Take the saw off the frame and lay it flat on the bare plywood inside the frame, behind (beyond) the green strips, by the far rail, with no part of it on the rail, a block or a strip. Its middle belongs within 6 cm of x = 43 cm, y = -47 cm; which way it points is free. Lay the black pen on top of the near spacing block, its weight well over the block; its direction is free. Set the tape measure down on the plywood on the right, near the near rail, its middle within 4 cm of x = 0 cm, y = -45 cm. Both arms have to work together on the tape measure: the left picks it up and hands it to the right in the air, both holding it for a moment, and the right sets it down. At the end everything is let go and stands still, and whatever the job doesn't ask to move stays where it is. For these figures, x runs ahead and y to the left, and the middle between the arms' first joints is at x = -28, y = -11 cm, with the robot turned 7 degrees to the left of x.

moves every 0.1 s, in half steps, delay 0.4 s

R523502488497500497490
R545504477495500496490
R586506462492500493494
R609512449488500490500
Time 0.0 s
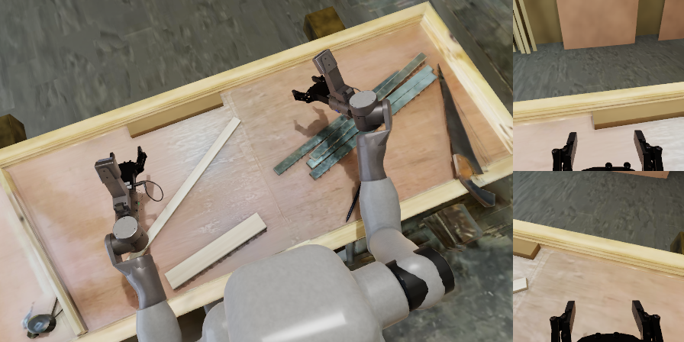C571 R540741403451558564579498562070e585729285 L411742348479528594597497523070e454736210

R625512445489502488500
R623512443489500488500
R624514441487500488500
R626514442487500488500
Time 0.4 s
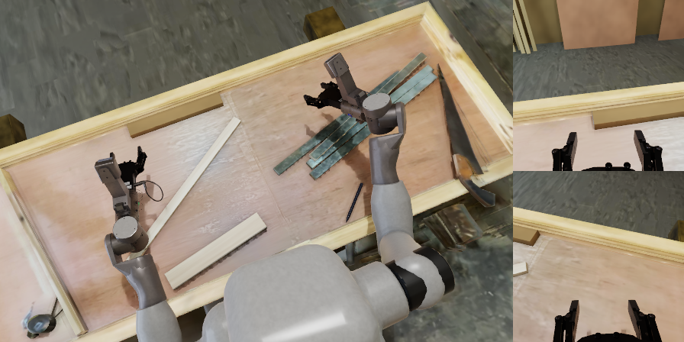C571 R551741397452563561578499562061e593728282 L411742348479528594597497523070e454736210

R624514441487500488500
R624512441487500488500
R624514441487500489500e575444448
R626516442487502489500e573436450
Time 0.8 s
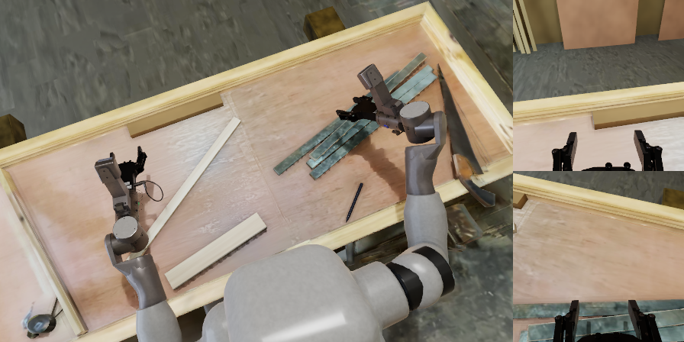C571 R575744385456571555578499563061e609723273 L411742348479528594597497523070e454736210

R631522439485502487500
R625522437485500487500
R625522439485500487500
R625520439485502489500e543436465
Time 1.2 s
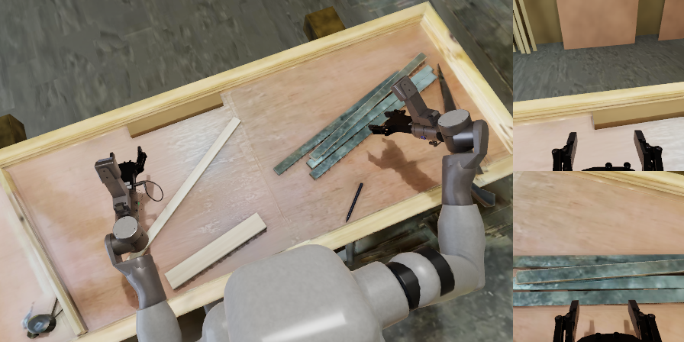C571 R598745374461578548577499564061e623715264 L411742348479528594597497523070e454736210

R625522439485502489500e541432469
R628528436485500487500
R621532438485500489500
R620534440487502489500e522452490
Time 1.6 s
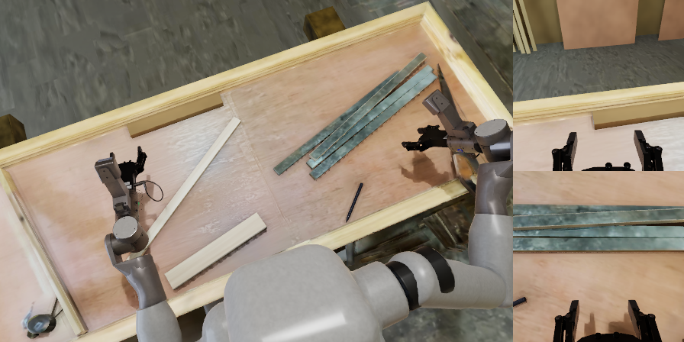C571 R622749362467585541576499564061e631705256 L411742348479528594597497523070e454736210

R608530446488502492500e522448497
R601532446486502491500
R580526459490502493500
R565520468492502493500
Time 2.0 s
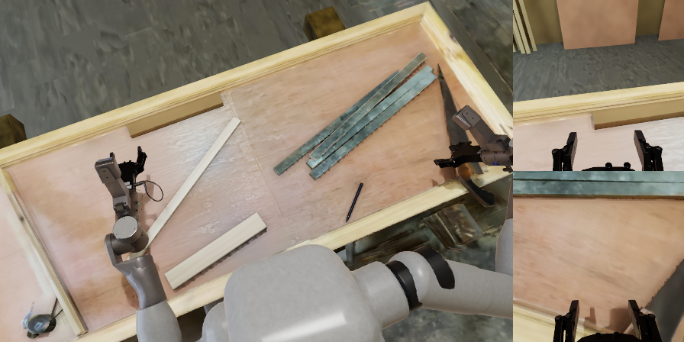C571 R646754350473591532576499565061e637695252 L411742348479528594597497523070e454736210

R545514479495500496500e514462509
R530510484e515458507
R521510481493500496500
R510506488
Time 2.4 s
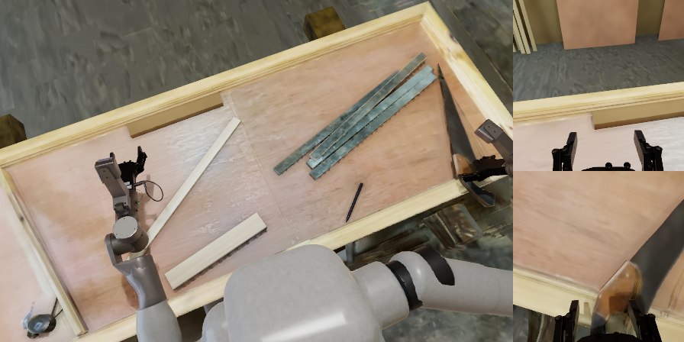C571 R665760341478594526576500565061e640688253 L411742348479528594597497523070e454736210

hold
hold
hold
R498506499
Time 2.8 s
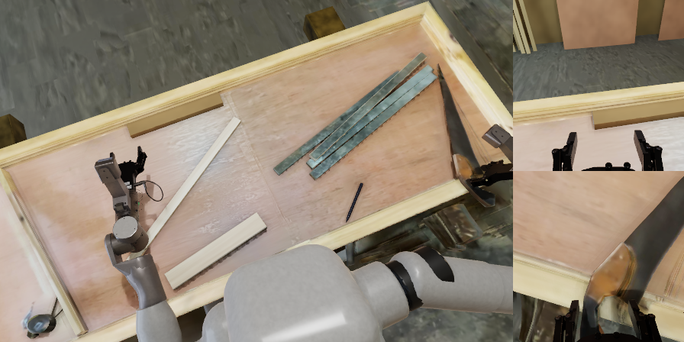C571 R670761338480595524576500564061e642683254 L411742348479528594597497523070e454736210

R494510498
R490508499502502501500
R490510499e504480493
R492512499e507474498
R497514491496500499500
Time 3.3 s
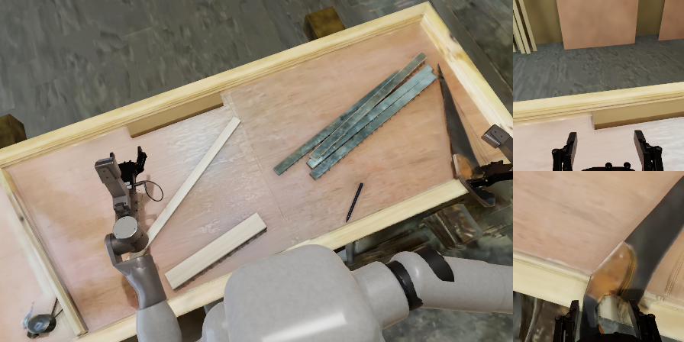C571 R670762338480595523576500564061e642683254 L411742348479528594597497523070e454736210

R496512494
R496514499
R498512499
R500512500e504486506
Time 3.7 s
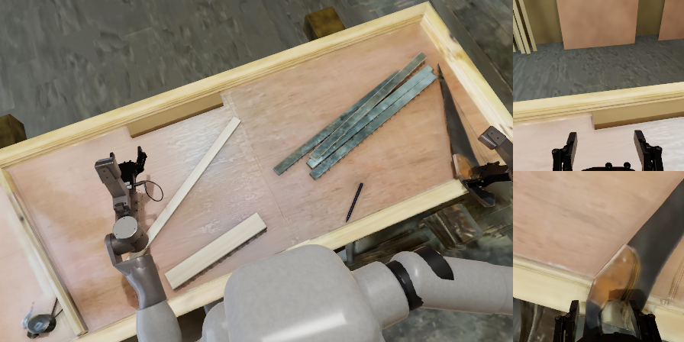C571 R668764338480595525577500563061e642681253 L411742348479528594597497523070e454736210

R499512502e504484508
R502512494
R501510496
R500508500
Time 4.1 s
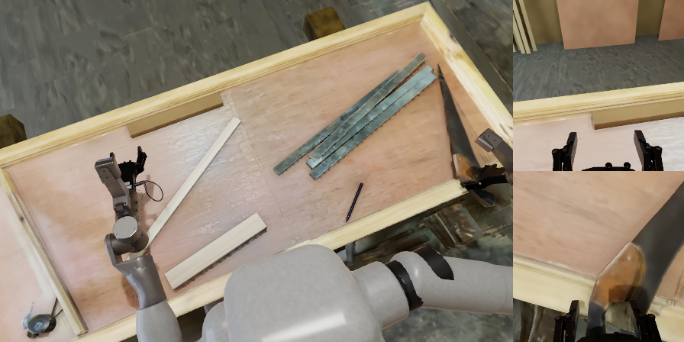C571 R668766338480595525578500563061e642680254 L411742348479528594597497523070e454736210

R499508502
R499510502
R500500500
R500500500
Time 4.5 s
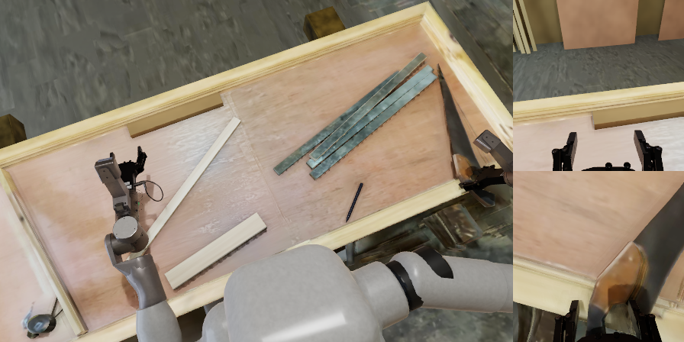C571 R668768337480595524577500563061e643679255 L411742348479528594597497523070e454736210

hold
hold
hold
hold
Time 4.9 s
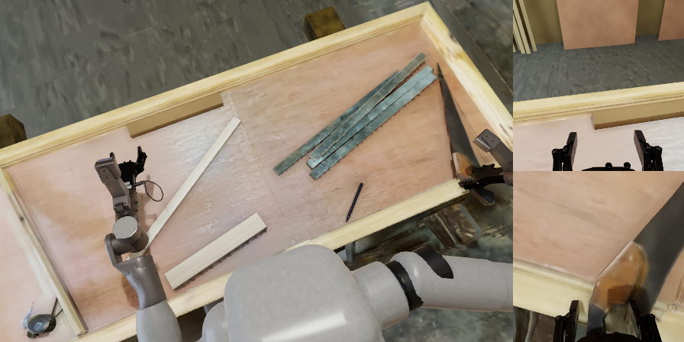C571 R668769338480595525577500563061e643679255 L411742348479528594597497523070e454736210

R499500502502500501460
R500500500502500501460
R500500500502500501460
R501500498500500500460
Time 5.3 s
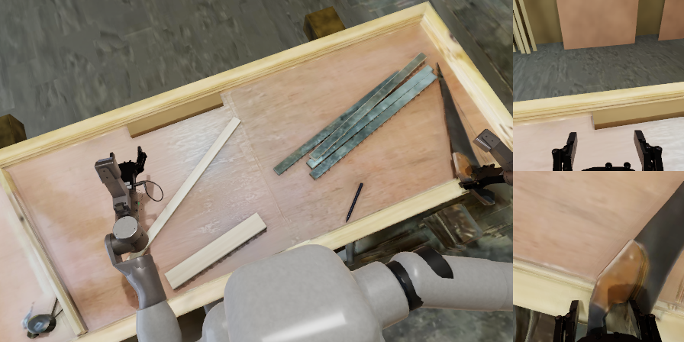C571 R668769338480595524577500563061e643679256 L411742348479528594597497523070e454736210

R500500500500500500460
R500500500500500500460
R500454500508504501490
R500406500516506501490
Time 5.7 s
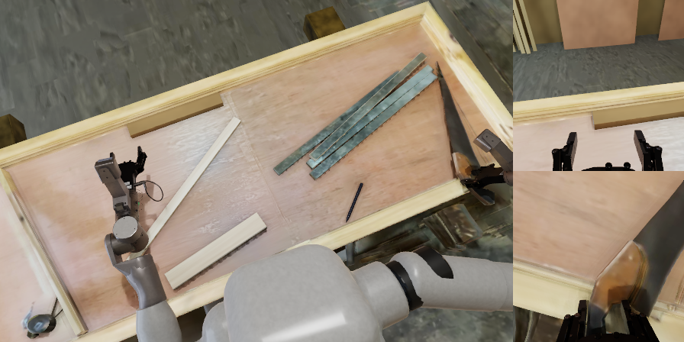C571 R668769338480595525577500563042e643679255 L411742348479528594597497523070e454736210

R501426504515504500490
R501472503
hold
R501496504
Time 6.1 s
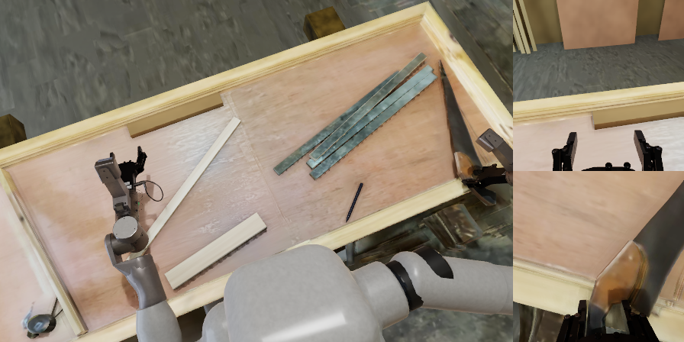C571 R668763338480594528579498562042e643679253 L411742348479528594597497523070e454736210

R500496506
R501496504
R501496504
hold
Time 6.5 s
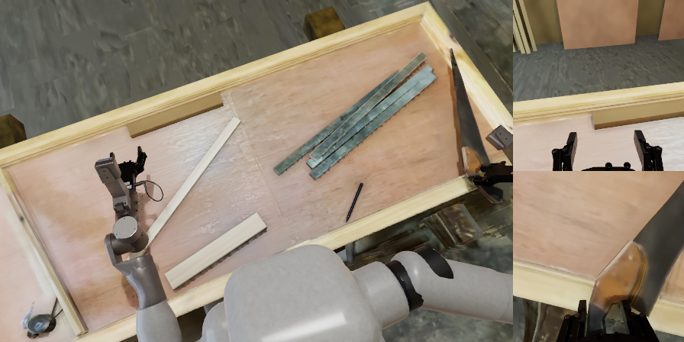C571 R668757338480593532579496561042e642678247 L411742348479528594597497523070e454736210

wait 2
R479498514500502500490
R460496527503504499490
R423492549506506500490
R403492559506510502490
R386488568508510502490
R384488572508510501490
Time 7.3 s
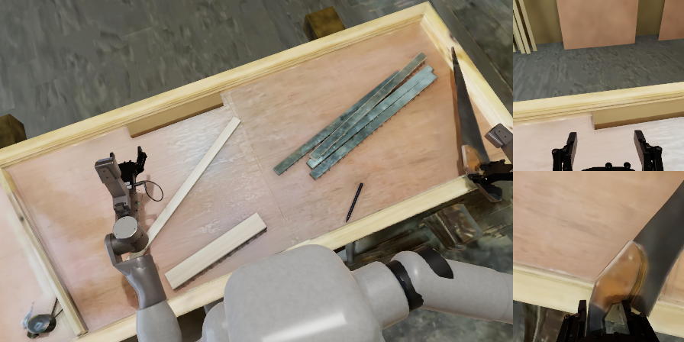C571 R666757340482593533580495559042e642678248 L411742348479528594597497523070e454736210

R382488574508510501490
R382486574508510501490e488548543
R383486570508510501490e484552550
R385484570508510502490
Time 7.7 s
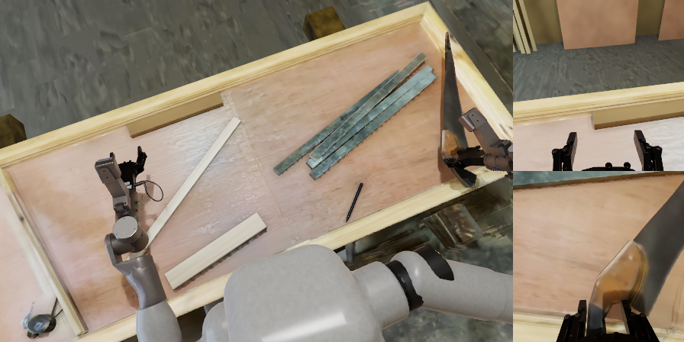C571 R649755352485591538586493551042e642682249 L411742348479528594597497523070e454736210

R392486562508508502490
R398488558508508502490
R403490549505510504490
R406490544505510504490
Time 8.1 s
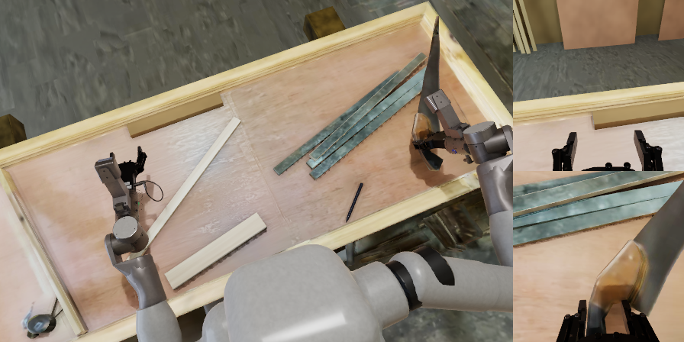C571 R627754365490590543591490541042e639690257 L411742348479528594597497523070e454736210

R413490542505508504490
R426494535504508501490
R424498533504510501490
R418498533503510503490
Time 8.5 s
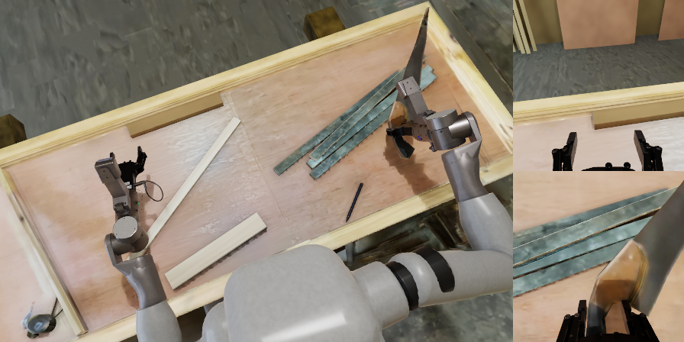C571 R609753374493589546594490533042e634700268 L411742348479528594597497523070e454736210

R406500531503512505490e451536556
R401500533503514505490
R387504531503516505490
R375504531501518509490
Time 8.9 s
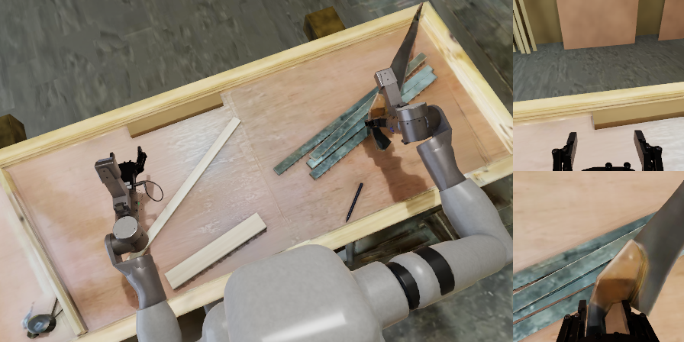C571 R594754381496588548597491525042e629703278 L411742348479528594597497523070e454736210

R361508527500520513490e409530561
R359510526501522511490e415512563
R367512522500520506490
R361512521499520508490
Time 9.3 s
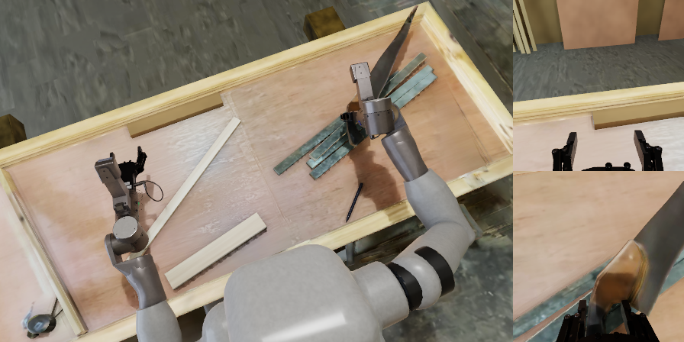C571 R576756386501588548599492512042e614714288 L411742348479528594597497523070e454736210

R366512518499520508490e467428597
R393506525502518501490
R412512526501516498490
R414526519496510499490
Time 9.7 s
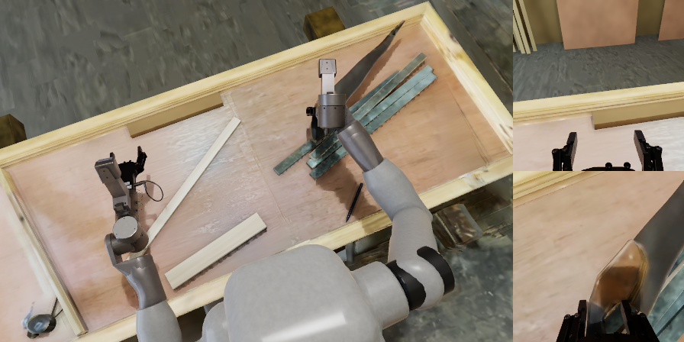C571 R550760390503588547600500494042e596717299 L411742348479528594597497523070e454736210

R437540513492506498490
R457548509491502495490
R477544507492500493490
R483536507492498493490
